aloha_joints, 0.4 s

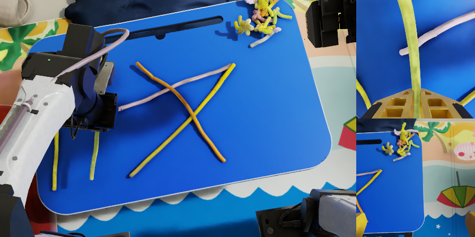R joints -12 76 97 -84 -5 -11, 269 -271 303, 46 -1 -89, 1 -100 1, 94. L joints -19 89 60 -60 0 -3, 252 148 70, 2 -1 -100, -26 -97 0, 4. Camera 5 2 847, 28 -1 -96, -15 -99 -4
[-0.324, 1.559, 1.044, -1.039, 0.008, -0.053, 0.04, -0.209, 1.323, 1.698, -1.471, -0.085, -0.189, 1.00]

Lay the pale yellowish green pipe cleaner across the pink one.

[-0.464, 1.691, 1.092, -0.996, 0.010, -0.212, 0.00, -0.209, 1.323, 1.698, -1.471, -0.085, -0.189, 1.00]
